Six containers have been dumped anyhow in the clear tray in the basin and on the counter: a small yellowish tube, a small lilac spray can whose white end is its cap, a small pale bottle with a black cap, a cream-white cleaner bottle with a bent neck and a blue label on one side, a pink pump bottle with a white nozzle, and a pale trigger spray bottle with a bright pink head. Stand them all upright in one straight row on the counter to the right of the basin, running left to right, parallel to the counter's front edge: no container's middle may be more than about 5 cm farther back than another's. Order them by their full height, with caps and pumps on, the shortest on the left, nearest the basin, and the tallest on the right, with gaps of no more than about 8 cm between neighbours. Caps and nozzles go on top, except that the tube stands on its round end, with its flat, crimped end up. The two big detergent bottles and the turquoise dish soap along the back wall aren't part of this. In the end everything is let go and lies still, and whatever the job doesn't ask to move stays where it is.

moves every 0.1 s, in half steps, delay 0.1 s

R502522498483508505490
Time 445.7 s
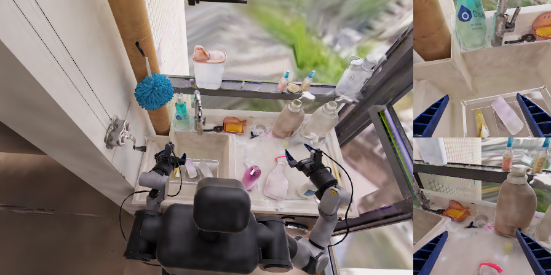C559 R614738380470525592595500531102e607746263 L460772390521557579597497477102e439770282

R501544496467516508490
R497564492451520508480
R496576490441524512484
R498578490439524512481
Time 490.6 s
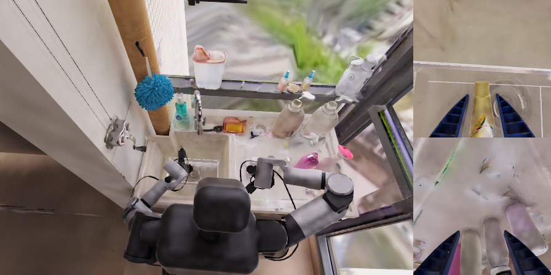C559 R578774352522595524434496575066e615682307 L471828391511588547599487501040e425760306

L500500500500500500482
L500500500500500500482
L500500500500500500482
hold
L502480498
L501458496
L523446502498508500490
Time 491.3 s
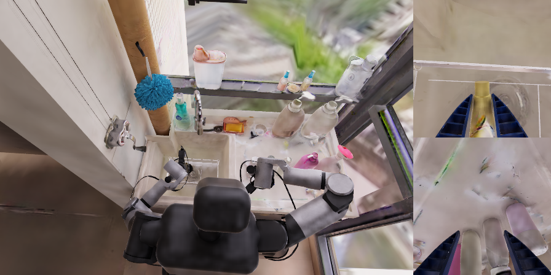C559 R578774352522595524434496575066e615682307 L471826390511588546599488500028e425760307

L541444505496514503490
L565454511499540506490
L581468513502564510490
L574480518506572513490
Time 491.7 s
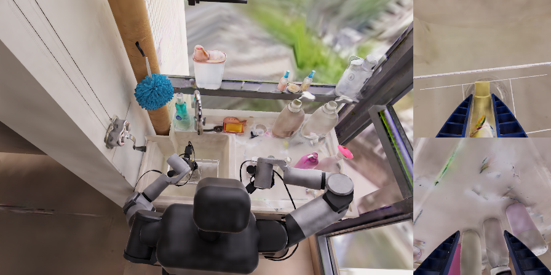C559 R578774352522595524434496575066e615682307 L479817391516589543598490485028e426757312

L572484518510578512490e503458556
L564488516516578511490e500460547
L556486517520578509490
L551486514522578508490
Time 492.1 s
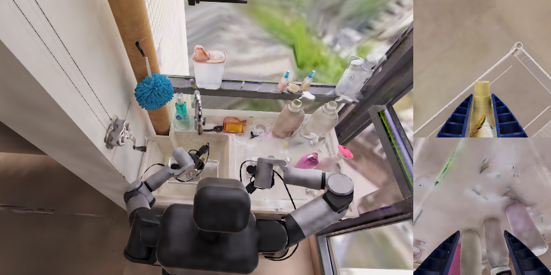C559 R578774352522595524434496575066e615682307 L497814394533588535569503427028e427749324

L548480518528576507490
L547476514532574507490
L543474515533572504490
L541470513537570504490
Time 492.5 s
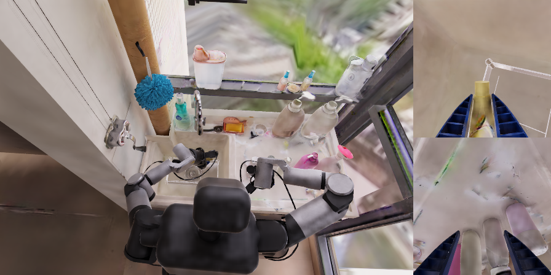C559 R578774352522595524434496575066e615682307 L507810396546583531523522405028e428744329

L535468512543568503490e504490510
L536466508545566502490e501496504
L536464506547564500490
L539460502551564499490
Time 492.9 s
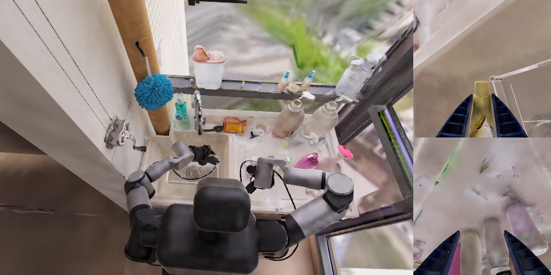C559 R578774352522595524434496575066e615682307 L517803398561574527468555423028e429741332

L533462501553560501490
L532464495555556501490
L533464492557554500490
L536466486561552500490
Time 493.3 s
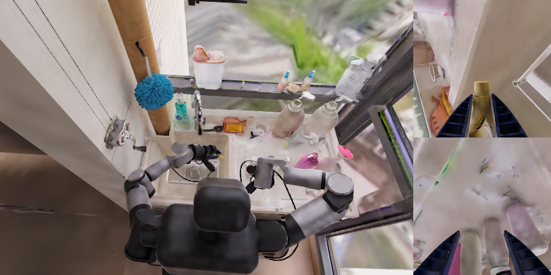C559 R578774352522595524434496575066e615682307 L525795397573564525442577473028e429741332

L539464481562552497490
L542468473563548499490
L542468475565544499490
L547472466567544499490e512532478
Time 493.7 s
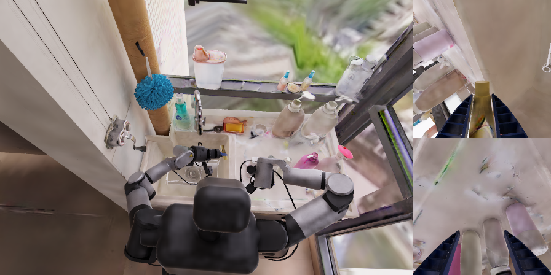C559 R578774352522595524434496575066e615682307 L533788393582553524442574535028e429743330

L549474463569540498490e516534475
L555480456569538500490
L559482453571536502490
L567490450564530505490
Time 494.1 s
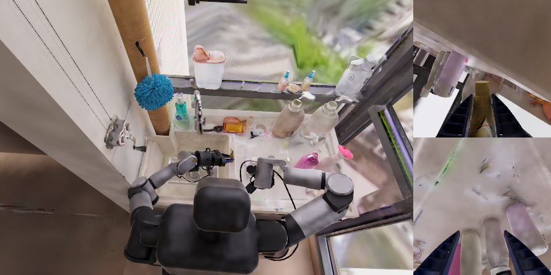C559 R578774352522595524434496575066e615682307 L542783387588542523457546578028e432748326

L569498450554524509490
L560502461536516506490
L551506477519508503490e536512496
L525508494508502501490
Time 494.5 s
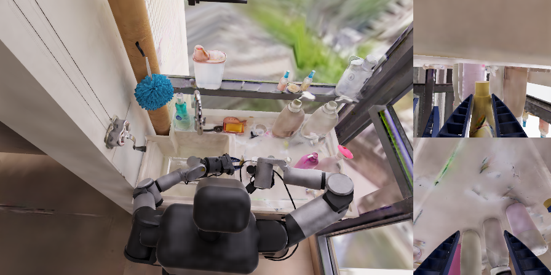C559 R578774352522595524434496575066e615682307 L556783378590537523472507596028e438751325

L508502497
hold
hold
hold
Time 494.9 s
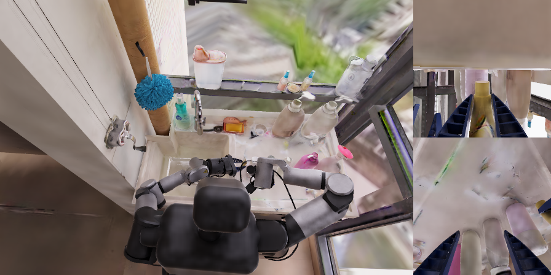C559 R578774352522595524434496575066e615682307 L558784377590537523473505596028e440752324

hold
L498504500
L498510500498500500490
L496514501
L498514498
L497516496
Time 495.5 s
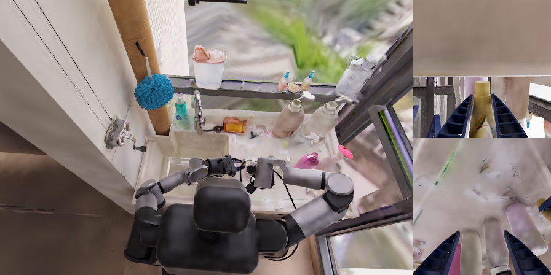C559 R578774352522595524434496575066e615682307 L558785377590537523473505596028e440753324

L499516496
L500516498498500502490
L500514498
L497512496
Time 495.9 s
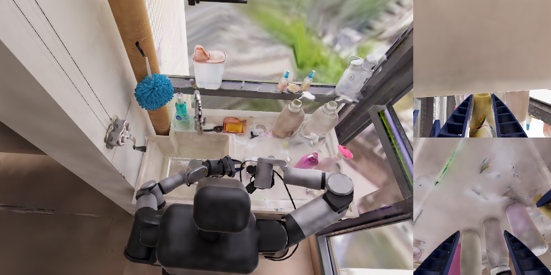C559 R578774352522595524434496575066e615682307 L557788377590538523473506596028e440753323

L499512496
L500512498
L502512498
L502512498
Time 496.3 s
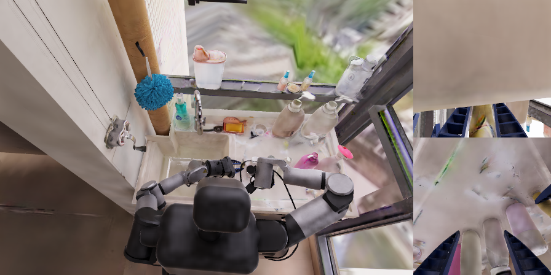C559 R578774352522595524434496575066e615682307 L557790377590538523473506596028e441754323

L502510498e501494506
L500510498e499494508
L498510500
L498512500
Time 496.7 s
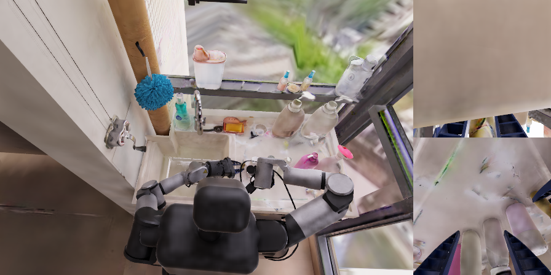C559 R578774352522595524434496575066e615682307 L557791376590537523473506596028e441753324

L498514500
L500500500
L500500500500500500490
hold
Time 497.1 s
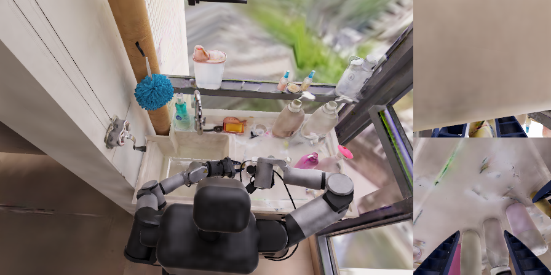C559 R578774352522595524434496575066e615682307 L558791377590537523473506596028e441753324

hold
hold
hold
L500502500500500500520
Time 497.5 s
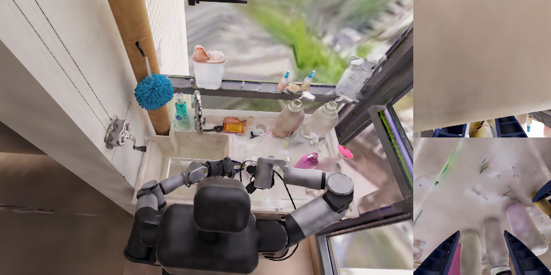C559 R578774352522595524434496575066e615682307 L558791377590537523473505596028e441753323

L500502500500500500520
L498500498500500500515
hold
L477490494
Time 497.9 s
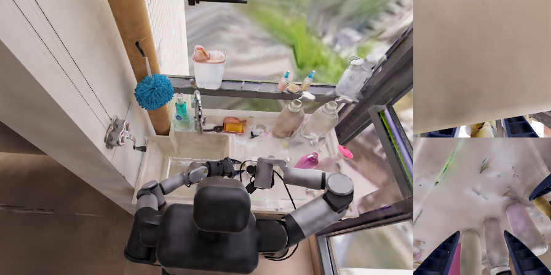C559 R578774352522595524434496575066e615682307 L558792377590537523473506596047e440753323

L454482490
L438478484
L434474481
L454472490
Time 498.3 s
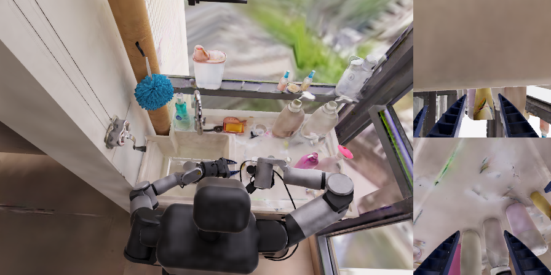C559 R578774352522595524434496575066e615682307 L548788374590537523473506596047e432752322

L477472496
L493482497
L498494498
hold
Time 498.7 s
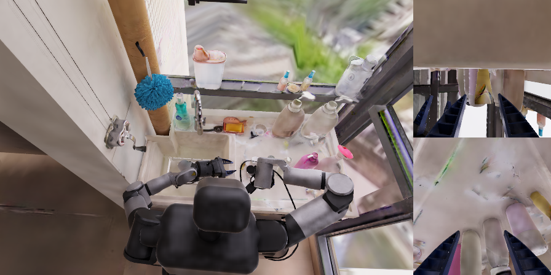C559 R578774352522595524434496575066e615682307 L544784373590537523473505596047e425751321

hold
hold
hold
hold
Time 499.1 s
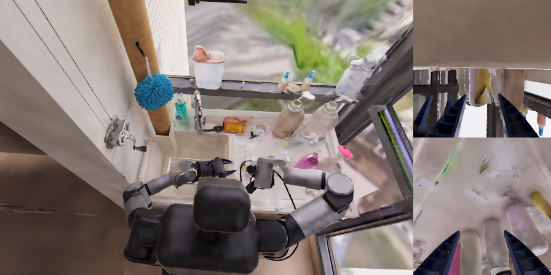C559 R578774352522595524434496575066e615682307 L544783373590537523473505596047e425751321

hold
hold
hold
hold
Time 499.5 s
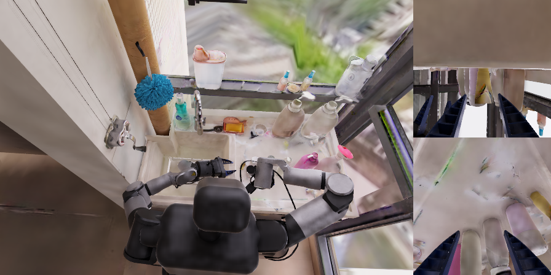C559 R578774352522595524434496575066e615682307 L544783373590537523473505596047e425751321

hold
hold
hold
hold
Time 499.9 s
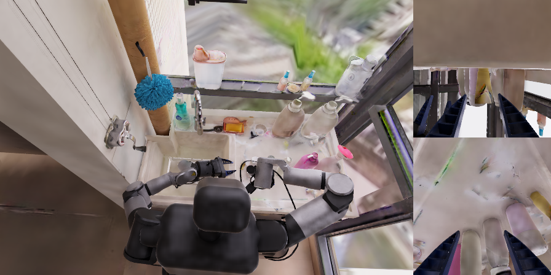C559 R578774352522595524434496575066e615682307 L544783373590537523473505596047e425751321

done
